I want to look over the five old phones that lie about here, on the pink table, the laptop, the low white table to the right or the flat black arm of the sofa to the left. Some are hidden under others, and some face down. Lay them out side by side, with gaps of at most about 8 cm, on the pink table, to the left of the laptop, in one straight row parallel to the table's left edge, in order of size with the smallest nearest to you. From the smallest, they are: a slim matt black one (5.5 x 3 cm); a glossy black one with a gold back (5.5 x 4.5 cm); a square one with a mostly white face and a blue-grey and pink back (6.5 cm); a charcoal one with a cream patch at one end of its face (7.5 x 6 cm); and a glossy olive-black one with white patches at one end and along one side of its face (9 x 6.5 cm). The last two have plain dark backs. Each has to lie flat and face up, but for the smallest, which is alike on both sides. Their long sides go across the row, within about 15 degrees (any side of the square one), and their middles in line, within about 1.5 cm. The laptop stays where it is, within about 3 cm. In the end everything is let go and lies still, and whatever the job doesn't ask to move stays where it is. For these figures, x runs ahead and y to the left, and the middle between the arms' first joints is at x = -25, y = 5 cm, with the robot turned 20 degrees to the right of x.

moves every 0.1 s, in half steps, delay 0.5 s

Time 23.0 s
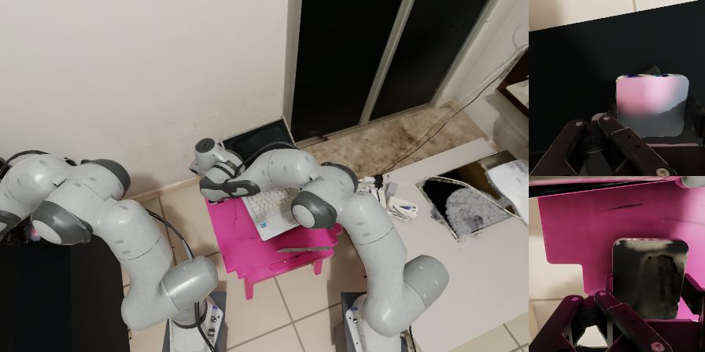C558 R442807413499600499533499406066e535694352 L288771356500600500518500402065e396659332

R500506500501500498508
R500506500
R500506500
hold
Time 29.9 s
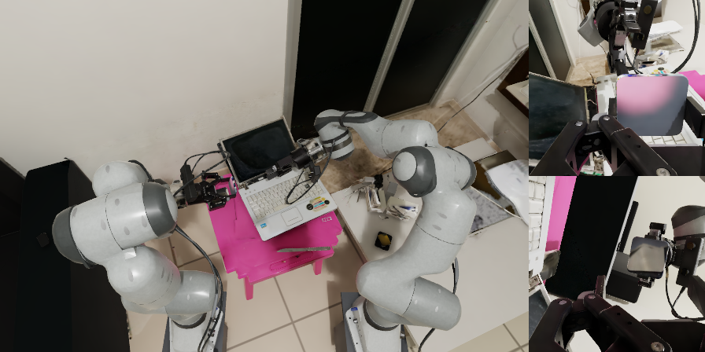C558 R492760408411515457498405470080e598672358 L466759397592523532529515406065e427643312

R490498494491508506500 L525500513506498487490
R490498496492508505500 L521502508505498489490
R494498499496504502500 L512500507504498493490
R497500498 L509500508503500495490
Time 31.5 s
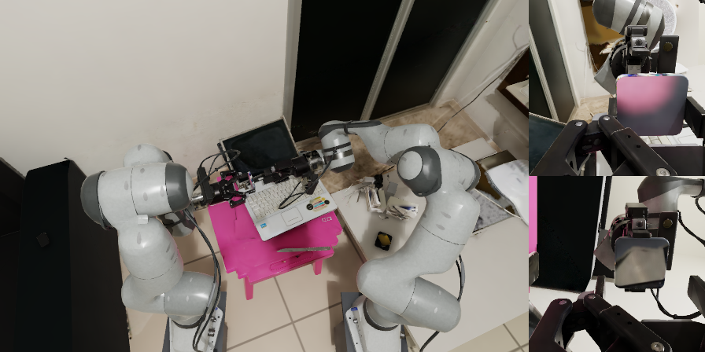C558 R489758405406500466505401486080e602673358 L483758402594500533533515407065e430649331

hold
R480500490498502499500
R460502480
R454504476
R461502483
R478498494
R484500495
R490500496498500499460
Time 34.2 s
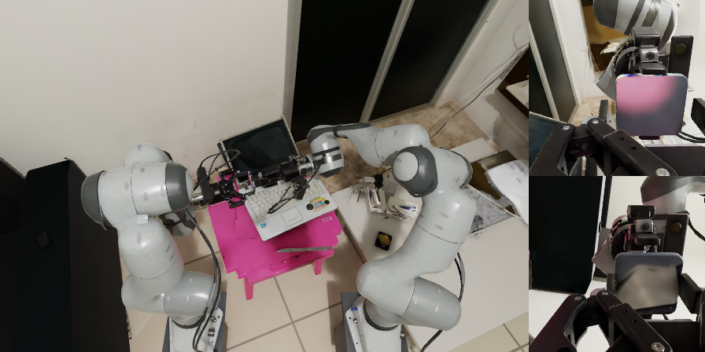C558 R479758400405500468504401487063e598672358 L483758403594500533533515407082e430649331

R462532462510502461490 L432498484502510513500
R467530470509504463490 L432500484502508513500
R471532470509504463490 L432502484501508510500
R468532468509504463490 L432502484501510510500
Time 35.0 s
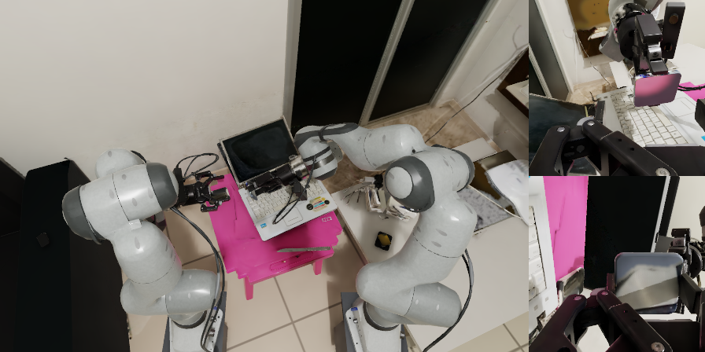C558 R478768394412539472467408477063e586658345 L459759396596511526523520405085e423647326

R468532471510504461490 L431502486501508510500
R470534472510502461490 L431502486503508511500
R474534474510502461490 L432502484503510511500
R473536479511504462490 L432504484501510510500
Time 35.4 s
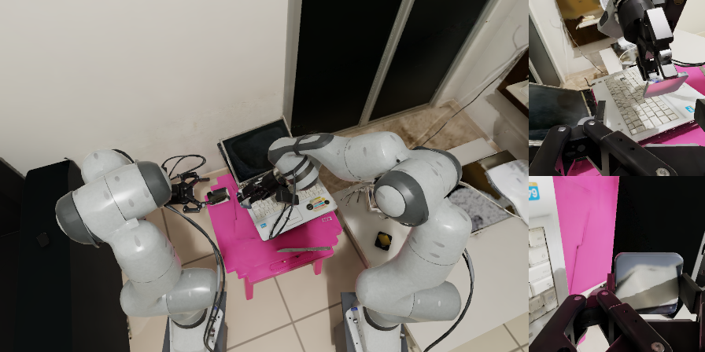C558 R472773388423560476446420472063e577654338 L447759394596518521517522404084e420648325

R470536479511504462490 L433502487501510510500
R473542479511504462490 L432502484503510511500
R476544485512502461490 L432502484502510513500
R480546490511502462490 L432500484501508510495
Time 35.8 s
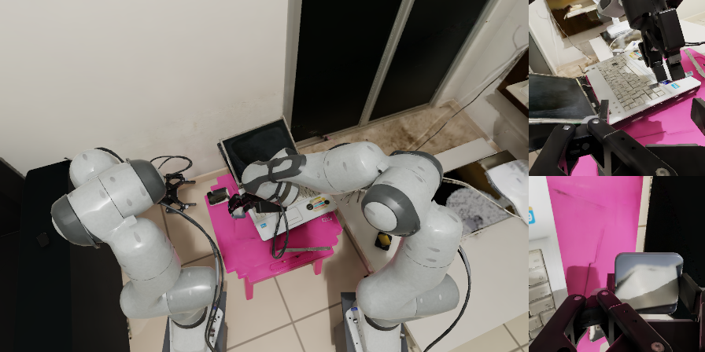C558 R465780380445582483425443468063e566653333 L431759391595526515508525404079e417648326

R484550492511504462490 L431502486501508510495
R489554498510504464490 L430502485501510510495
R493556503512502465490 L431502486501510510500
R496550507507502481490 L432500484501510510500
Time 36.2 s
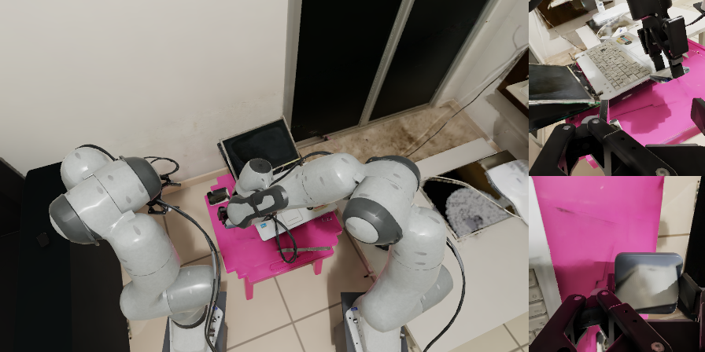C558 R459788374468594491412467466063e555656330 L417760388594534509500526404079e414650328

R496544507503500495490 L432502484503510511500
R501532506 L433500487502510513500
R501522503 L431502486500508512500
R497516501 L431502483501508510500
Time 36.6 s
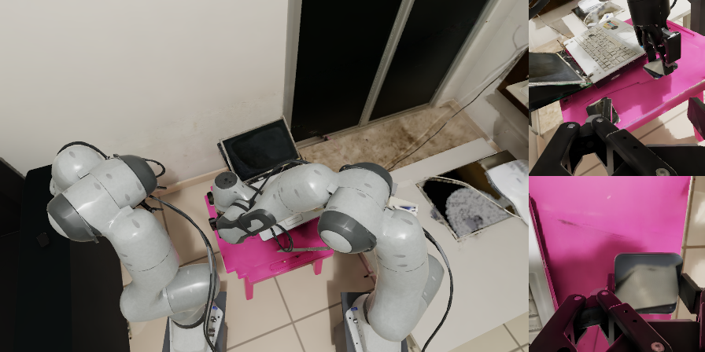C558 R457798372494600498406494466063e543661328 L403761385591541504492527404073e411652330

R497518501 L432502484501510510500
R498514503501500498514 L431502486501510510495
R496508502501500498513 L432500489503510511495
R496500502502500501513 L430502485503510511495
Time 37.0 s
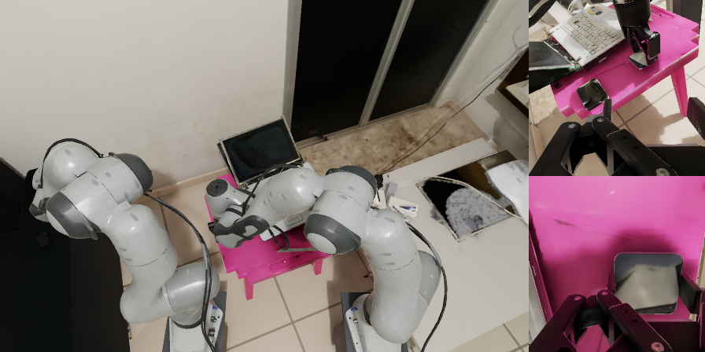C558 R457806372500600500406500467063e537667330 L389761382587549499484527405073e408654333

R500500500502500501507 L431500483501510510500
R503490499 L433500487501510510500
R500476500 L431502486501508510500
R500462500 L431500486500508512500
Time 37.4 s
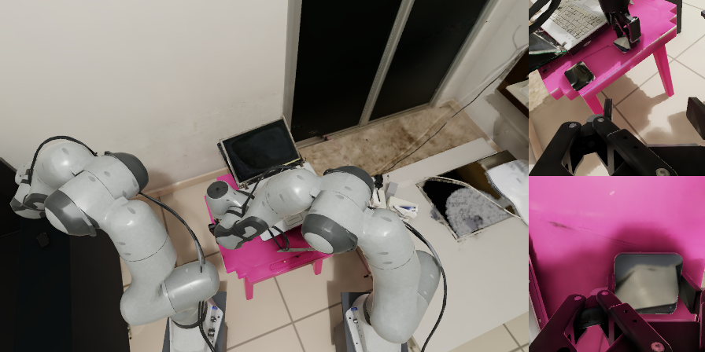C558 R457809372500600500406500467066e536668330 L375762380583556495476526407070e404658336

R502460497 L432500484500510512500
R502448497 L439500488501510510500
R501436498 L445500490502508508500
R501438498 L454500491501506506500
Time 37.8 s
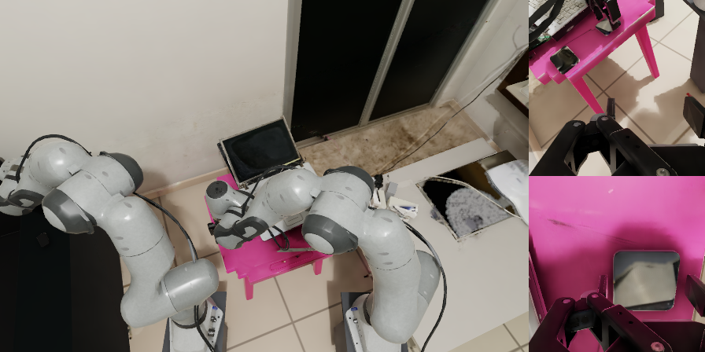C558 R457807373500600501406500467076e537667330 L361762377578562490468526409067e400661338

R502470497 L449500487500506507500
L439502488501508510500
R500510500 L428502486502510513494
R497504501 L430500485500508512494
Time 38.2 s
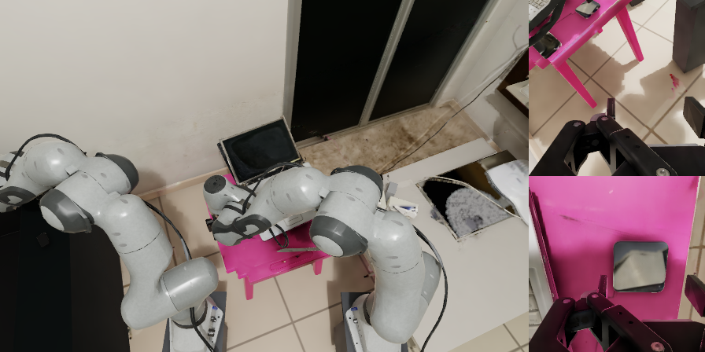C558 R457799373500600501406500467076e540663327 L349763374572568487462524411067e396664340

L431502486501508510494
L430502487501510510500
L430500487501510510500
L432498489500510512500
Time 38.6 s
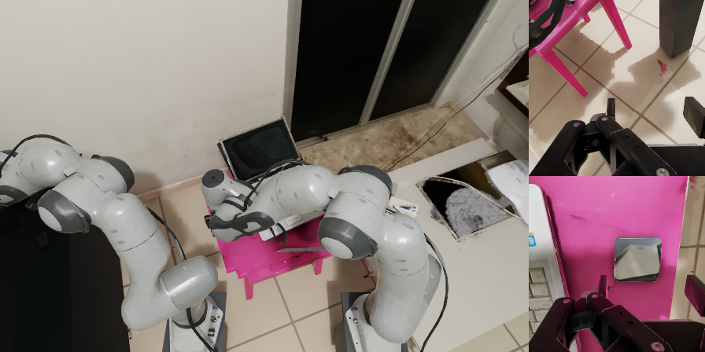C558 R457791372500600501406501467076e543660325 L338763372568572485456522413067e392668341

L433500487500508512500
L433502487503508511500
L436502489503510511500
L439500488500510512500
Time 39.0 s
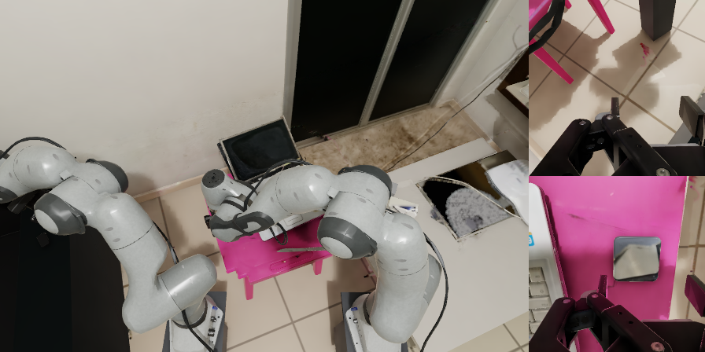C558 R457791372500600501406500467076e543660325 L322764369560578481449519416060e386674341

L446500492500510512500
L449502492501508510500
L452502489503508511495
L456502492502510513495
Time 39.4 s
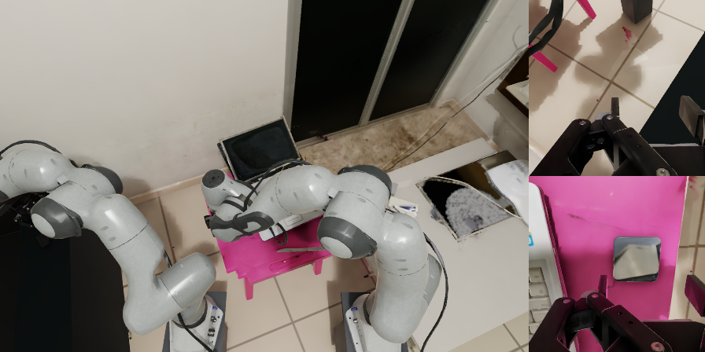C558 R457791372500600501406500467076e543660325 L308764366552583479442516420060e380679341

L464504494500510512495
L466506493500508512500
L468508492502508513500
L471508489502510513500
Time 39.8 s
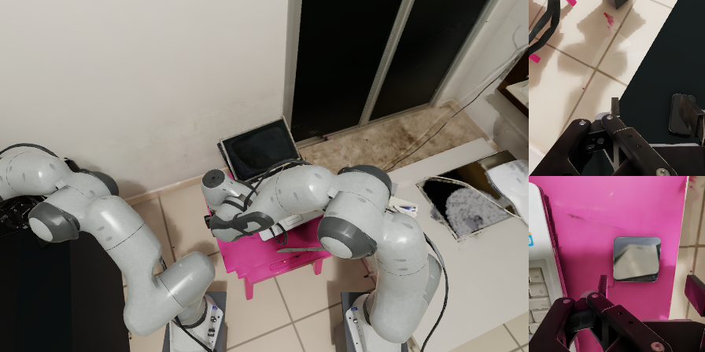C558 R457791372500600501406500467076e543660325 L297765364544587477437512424060e377683341

L480510490501510510500
L485512493501508510500
L491508495500504507500
L499506494500504507500
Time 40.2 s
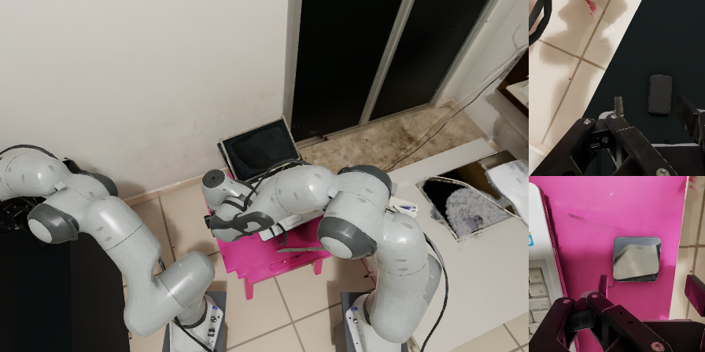C558 R457791372500600501406500467076e543660325 L289766362535591476431507428054e376684340

L502508497500504504500
L503512495500504504500
L501512494
L501510494
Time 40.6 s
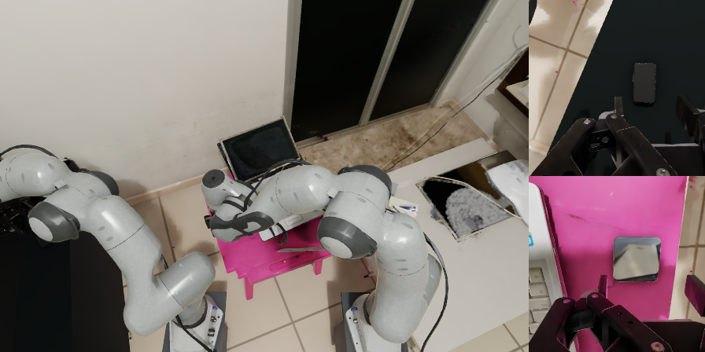C558 R457791372500600501406500467076e543660325 L285769361527593475427503432054e378682341

L502506497
hold
hold
hold
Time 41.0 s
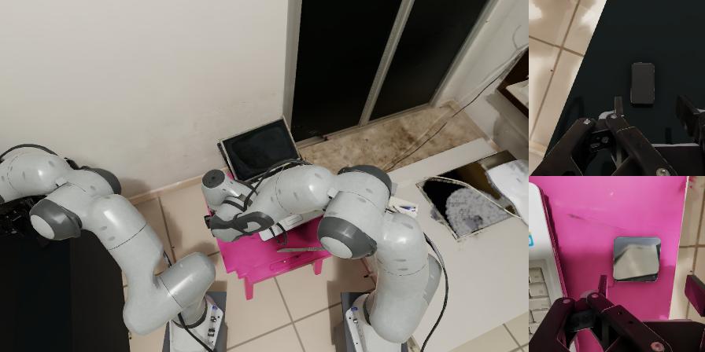C558 R457791372500600501406500467076e543660325 L285771360524594475426501433054e380680341

hold
hold
hold
R521500501 L508516491
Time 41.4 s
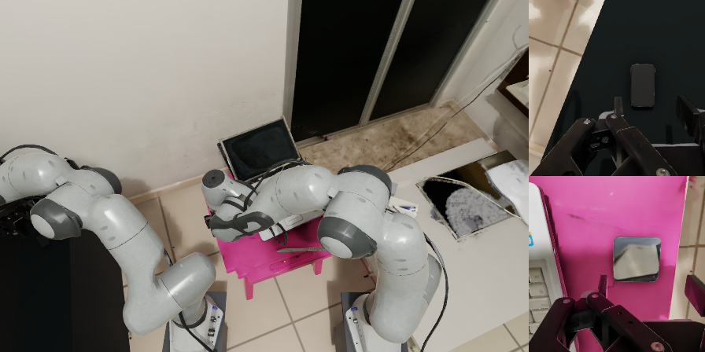C558 R457791372500600501406500467076e543660325 L285772360524594475426501433054e380680341

R541500502 L515530483500502500500
R563498504 L517542480
R570496501 L512540484501504503500
R571496499499502502500 L507532493
R570496501 L504526498
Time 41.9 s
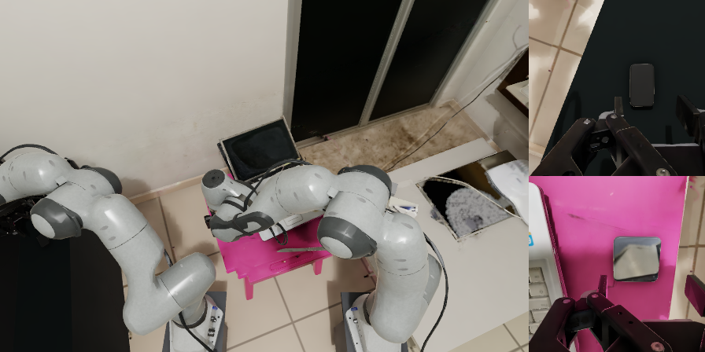C558 R457792372500600501406500467076e544659325 L285772359523594474425500433054e380679341

R569498503 L499518502
R570498501 L496516502
R568498500500502500500 L498510503
R570496501 L498504503
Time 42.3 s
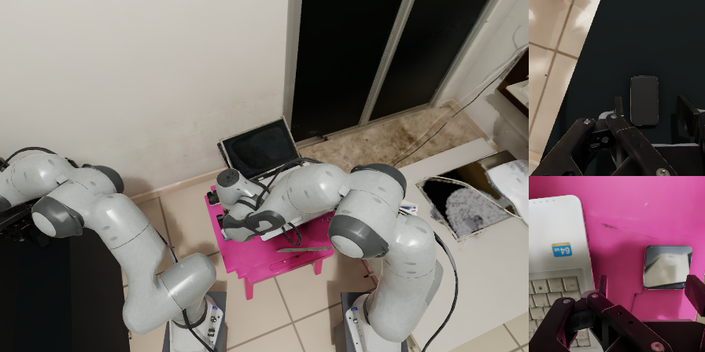C558 R469792373500600501406500467076e550655323 L288780356522594474424500435054e382678342

R570496501 L499500502501498498460
R570498501 L499500502501498498460
R570498501 L498500503501498498460
R570498501 L500502504500500500460
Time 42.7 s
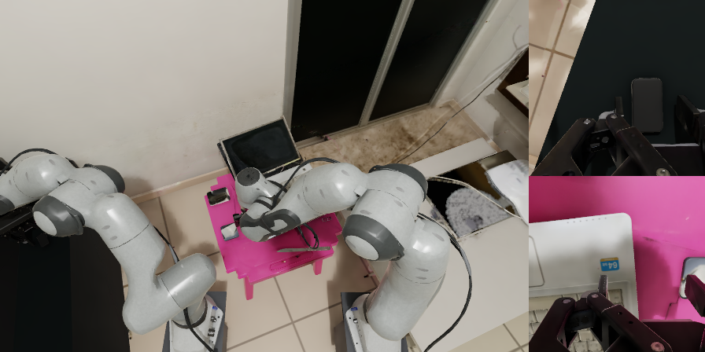C558 R484791374500600501405500468076e557651321 L288784356522594474424499435054e382678342

R570498501499502502500 L501502503500500500467
R570498501 L500502500500500500471
R569498503 L500502500500500500471
R569498503 L500502500500500500471
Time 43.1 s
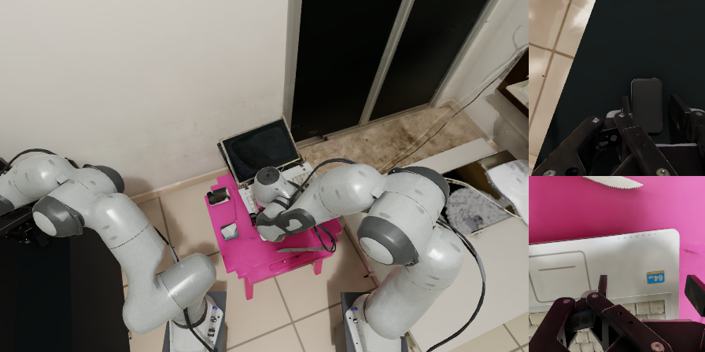C558 R498791374500600501405500468076e564647317 L288784356522594474424500435038e382679342

R569496503500502500496 L500494500
R570496501 L500484500
R570498501 L500468500
R569500503 L501456498
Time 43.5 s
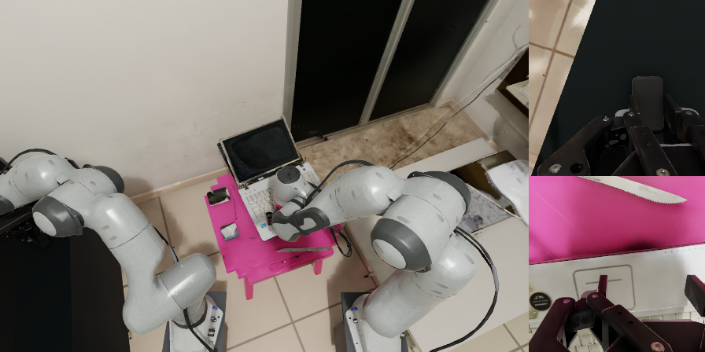C558 R513791375500600500405500469076e570645313 L288784356522594474424500435029e382679342

R569500503 L501438498
R569498503 L501430498
R542498500 L501450498
R541500502 L502482497
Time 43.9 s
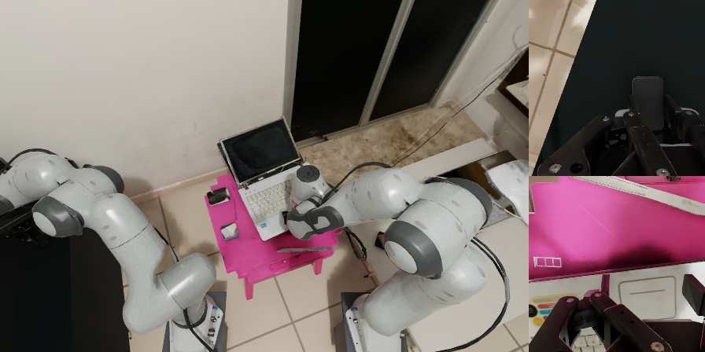C558 R527791376500600500405500470072e575643309 L288783356522594474424500435029e382678342

R551504501500502500500 L499506497
R575506504
R575506504 L500494500
R567508502 L501494498
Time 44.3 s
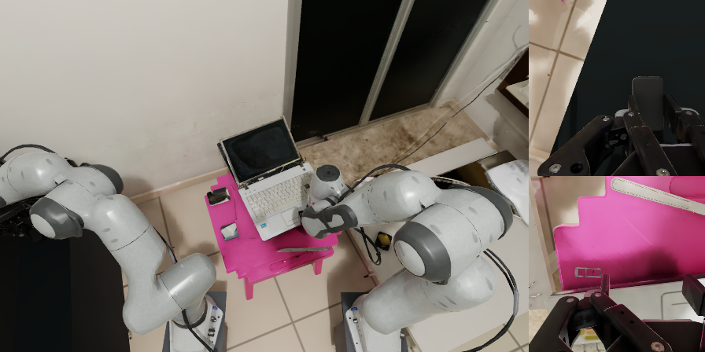C558 R541791376500600500405500470072e580642306 L288771356522594475424500435029e383675340

R569510503
R569514503
R566516503500502500500
R566522503
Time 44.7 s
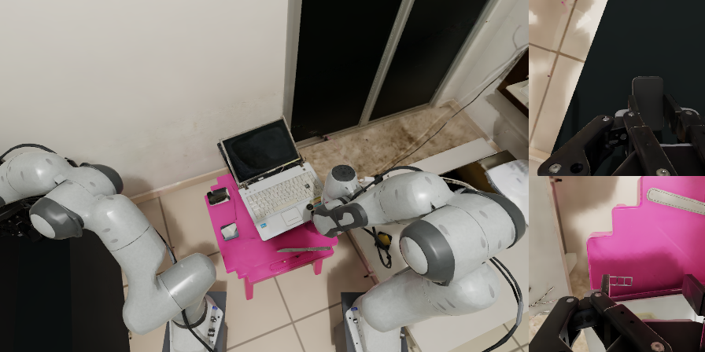C558 R553792377500600500404500471072e583642304 L288771356522594474424500435029e383674340

R566524503
R566526503
R563526504
R563528504500502500496
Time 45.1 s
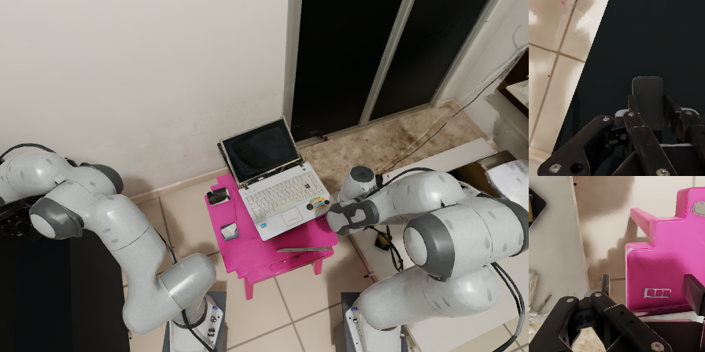C558 R567794377500600500404500472072e586642305 L288770356522594474424500435029e384674340

R563528504
R565530505
R562530506
R562530506
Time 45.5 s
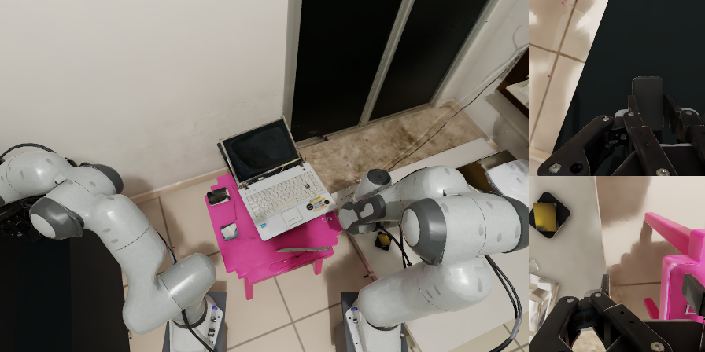C558 R579799378500600500404500472072e587643309 L288770356522594474424500435029e384674340

R560528506
R555526506501502503500
R551526505
R546526505
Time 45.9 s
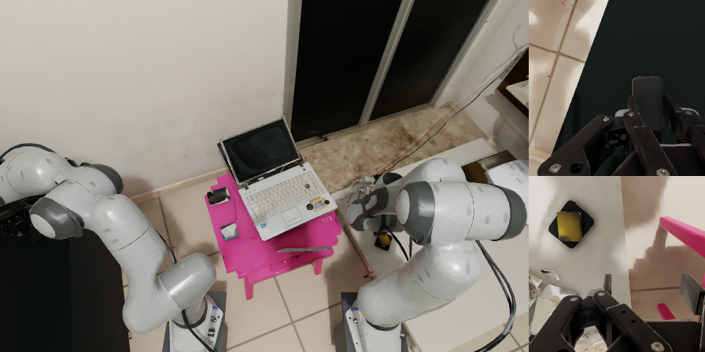C558 R594805378500600500404500473068e587645318 L288770356522594474424500435029e384674340

R542524505
R537522504
R535520505500502500500
R530520504
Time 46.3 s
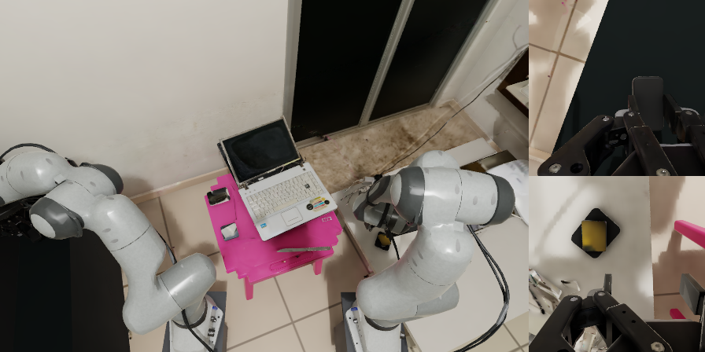C558 R605811378500600500404500474068e587648327 L288770356522594474424500435029e384674340

R526522504
R524522503
R524520503
R518520504
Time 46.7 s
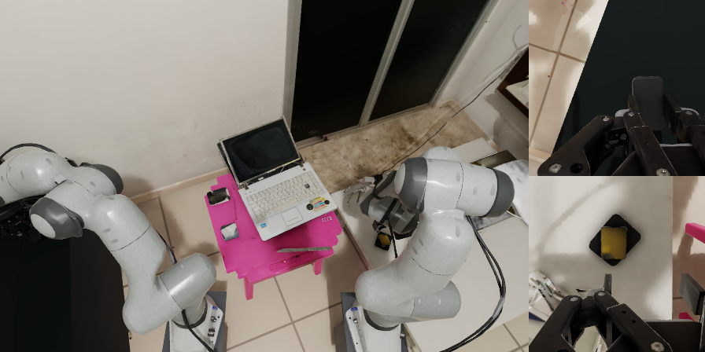C558 R615816379500600500403500474068e593652335 L288770356522594474424500435029e384674340

R512518503500502500500
R506514501
R503510502
R502512504
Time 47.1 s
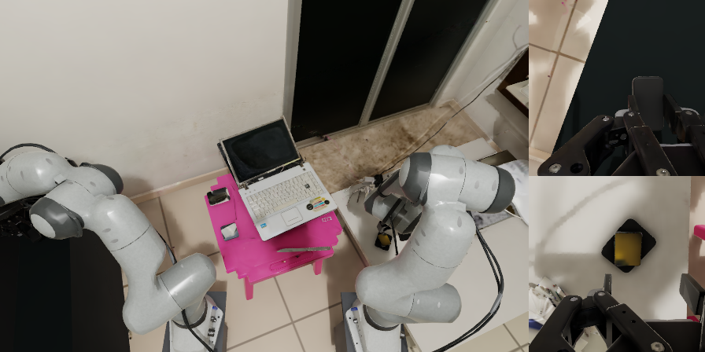C558 R621820379500600500403500475068e597655340 L288770356522594474424500435029e384674340

R503514502
R503516502
R502512501
R502510501
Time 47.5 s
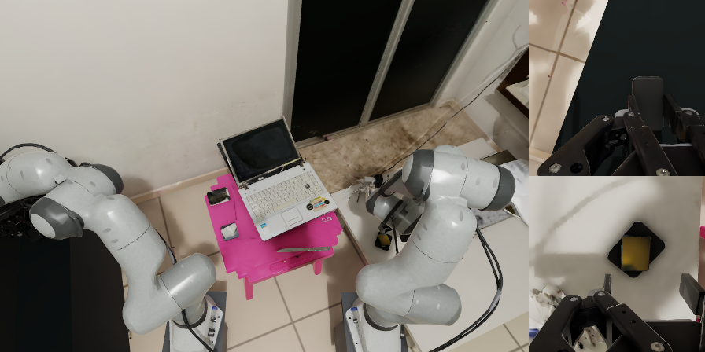C558 R623824379500600500403500475068e600658343 L288770356522594474424500435029e384674340

R502506501
hold
hold
hold
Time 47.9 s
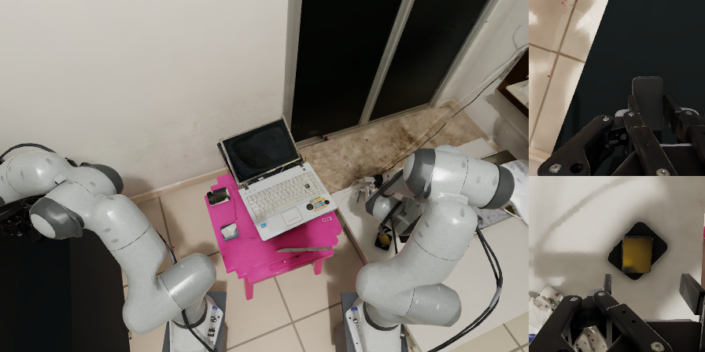C558 R623826379500600500403500475068e602660345 L288770356522594474424500435029e384674340

hold
hold
hold
R500518500 L518502502500508500490
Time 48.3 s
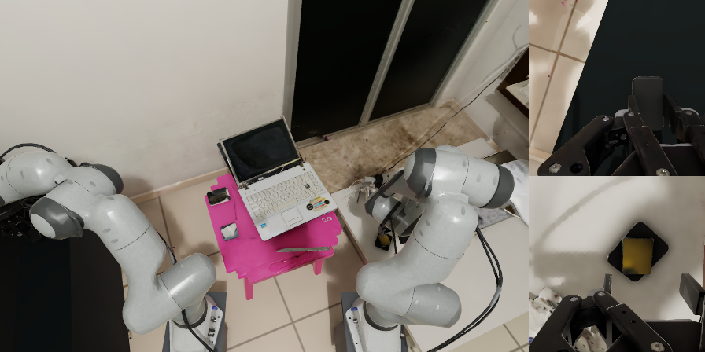C558 R623827379500600500403500475068e603661346 L288770356522594474424500435029e384674340

R498538499 L534504502500516500490
R501556498 L556504501499520502490
R503558499 L565504498499520502490
R501552503503498499500 L570506496500518500490
R499548502 L568506497500518500490
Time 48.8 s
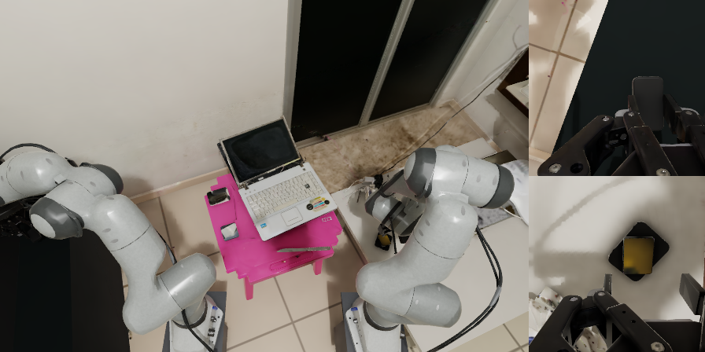C558 R623828379500600500403500475068e603662347 L289770356522594474423500436029e385673339

R500538500 L565506498499520502490
R501526503 L567506499499520502490
R500516504 L568506500499520502490
R499516502 L565504498499518502490
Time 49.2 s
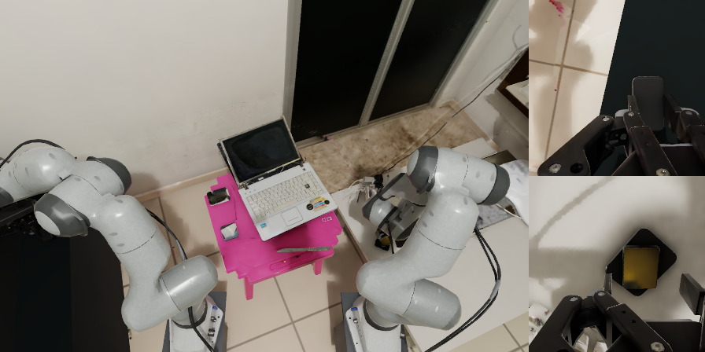C558 R623837379500600500403500476068e608669353 L298771357519594472416500446029e392666338

R502510501 L565504498499518502490
R502504501 L567506499499520502490
R501496503500500500460 L566506500499520502490
R498498499500500500460 L566506500501518503490
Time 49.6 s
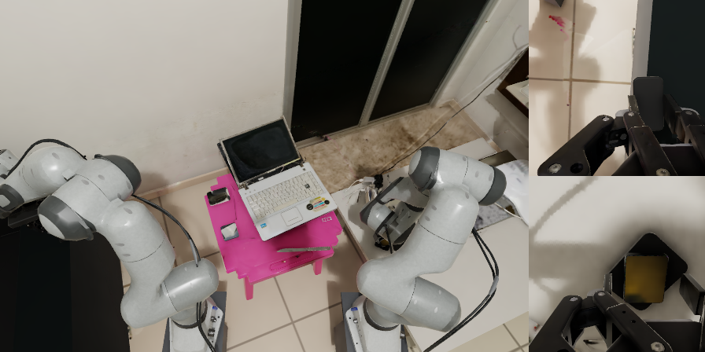C558 R623845379500600501403500475068e613678357 L314773357514594469408501460029e403656332

R498498499500500500460 L564504499501518503490
R498498499500500500460 L566504500499520502490
R500498500500500500460 L564504502499520502490
R500498500500500500460 L563504504499518502490
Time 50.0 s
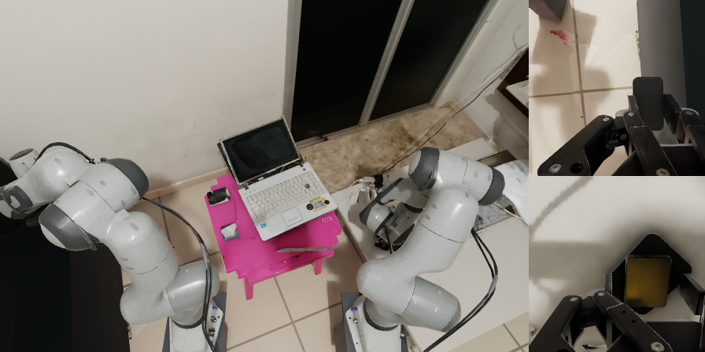C558 R623847379500600501403500475067e614680358 L329774357510594467404501474029e410650325

R500498500500500500460 L564504499502518501490
R500498500500500500460 L564504499500518500490
R500486500 L563504501501518503490
R500474500 L564504502498518503490
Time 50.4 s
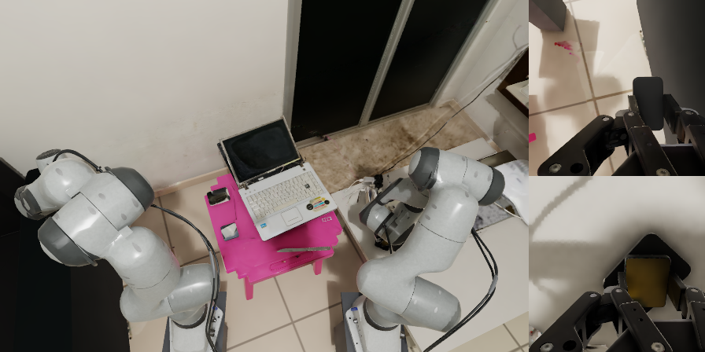C558 R623847379500600501403500475043e614680358 L341775357505594466401501486029e415646317

R500448500 L562504503501518503490
R498432499 L557502502499518502490
R499446497 L535500500501512503490
R499448497 L531500500499508502490
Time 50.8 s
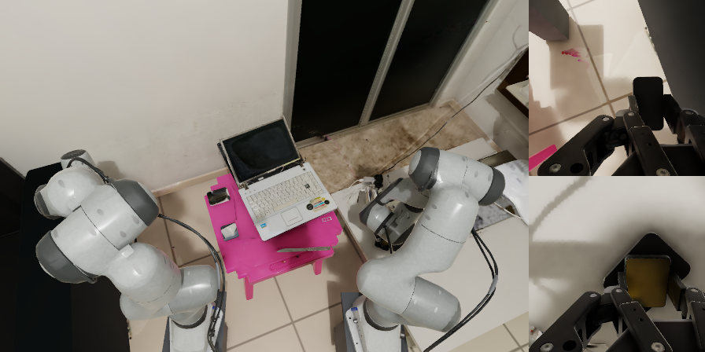C558 R623847379500600501403500475043e614678358 L357776358501594466400501502029e420643307

R501446498 L531500500500510500490
R500426500 L541502502499512502490
R496448500 L527500502501508503490
R499456497 L522500502501508503490
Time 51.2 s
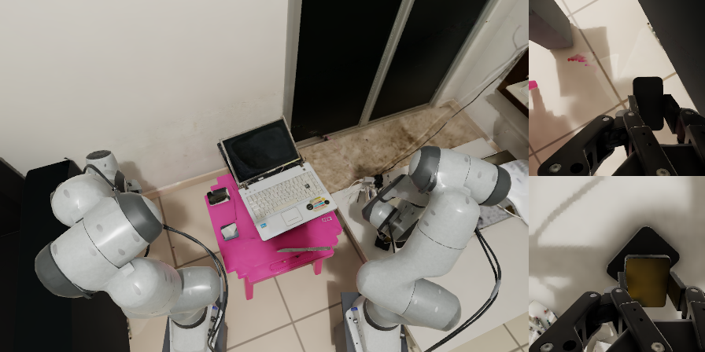C558 R623836379500600501403500475043e609669352 L370777358496594466401501515029e423642300

R504450498 L528500501500510500490
R499424502 L543502503499512502490
R494446499 L527500502501508503490
R500486496 L533500504501510503490
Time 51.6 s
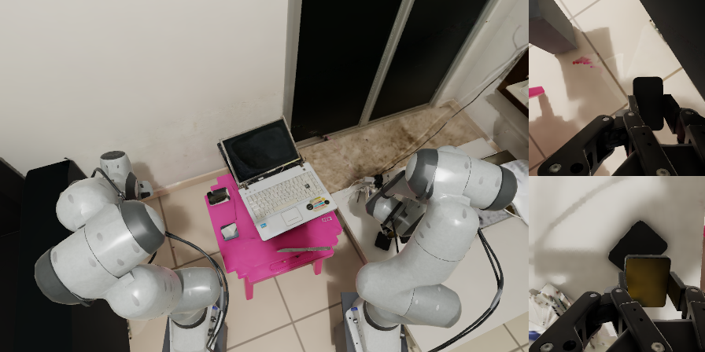C558 R623824379500600501403500475043e602658342 L378778358493594466402501522029e424642296

R508510498 L548502502502516501490
R504504505 L569504503499520502490
R501498506 L566504503501518503490
L562502506499518502490
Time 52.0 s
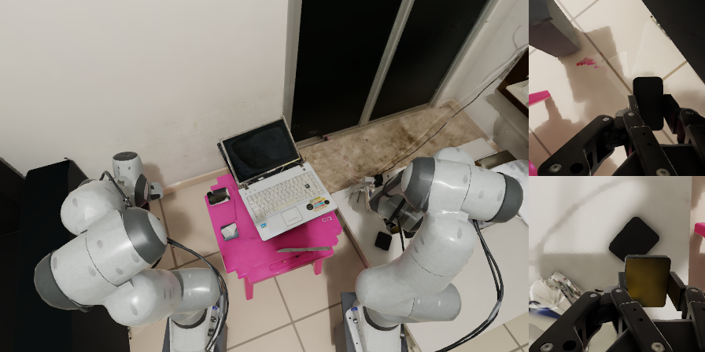C558 R622812380499600501403500475043e595651333 L385779359491594467404501529029e425642293

L565502505500518500490
L566504503500518500490
L566504503502518501490
L567504502502518501490
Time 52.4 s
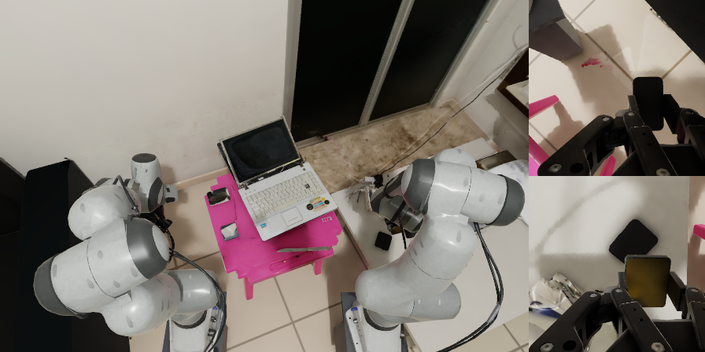C558 R623812379500600501403500475043e594650331 L396780359487594469409501541029e427642289

L567504502502518501490
L566502500500518500490
L567504499499518502490
L566504496499518502490
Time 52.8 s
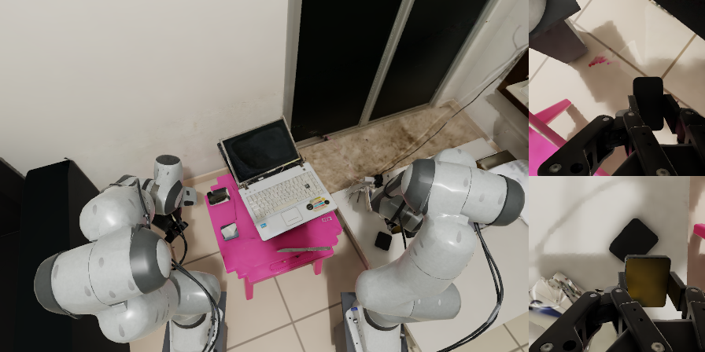C558 R623812379500600501403500475043e594650331 L410781359482594471415501553029e428642287

L567504494502518501490
L566504492502518501490
L566504489500518500490
L566504484500518500490
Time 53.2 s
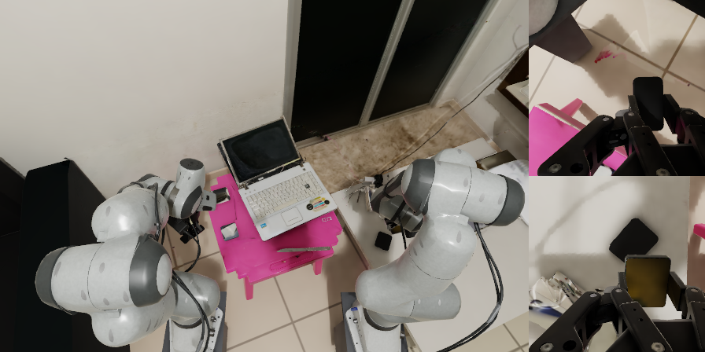C558 R623812379500600501403500475043e594650331 L424782359479594474424501565029e428642286

L565504482500516500490
L564506476502518501490
L562506475502518501490
L559510473502518501490
